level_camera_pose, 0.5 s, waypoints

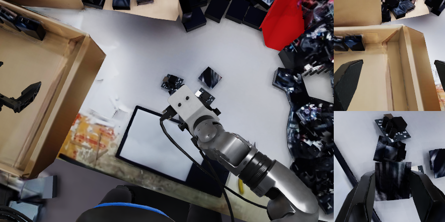R 50 852 169, -26 79 56, 76 -20 63, 36. L -274 683 191, 41 60 69, 88 -7 -47, 82. Camera 888, 0 98 18, 100 0 0
R512713292474579556576480563036 L431671298541560569588493453082

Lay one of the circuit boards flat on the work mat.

R512705290474578556575480563029
